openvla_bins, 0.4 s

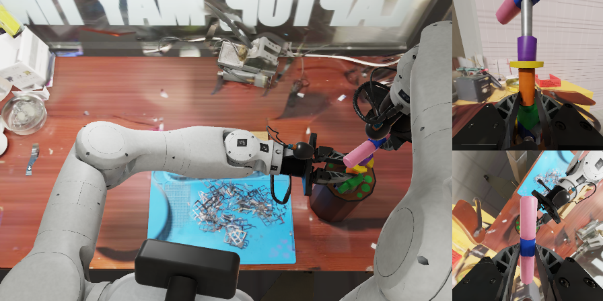R 289 -16 802, -2 41 91, -60 -73 32, 24. L 285 42 934, 99 14 -6, -15 90 -41, 26. Camera 1121, 0 -42 -91

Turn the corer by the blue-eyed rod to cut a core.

128 128 128 128 128 128 0 128 128 128 128 129 127 137
